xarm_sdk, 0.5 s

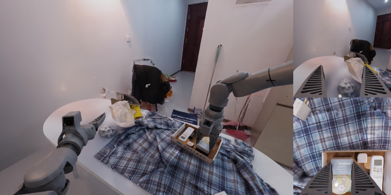R 332 -291 70, 0 0 -100, 69 72 1, 59. L 360 300 256, 97 15 -17, 15 -99 0, 119. Base. Camera -124 25 605, 89 0 -46, -1 -100 -1
right.set_servo_cartesian([332.5, -290.7, 70.5, 179.7, 0.0, 136.1])
right.set_gripper_position(416)
left.set_servo_cartesian([359.9, 300.3, 255.5, -179.8, -80.0, 8.3])
left.set_gripper_position(840)
base.move(0.0, 0.0, 0.0)

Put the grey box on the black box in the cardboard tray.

right.set_servo_cartesian([331.3, -290.6, 50.0, 179.6, -0.2, 136.1])
right.set_gripper_position(519)
left.set_servo_cartesian([360.0, 300.3, 255.6, -179.8, -80.0, 8.3])
base.move(-0.1, -0.1, 0.0)
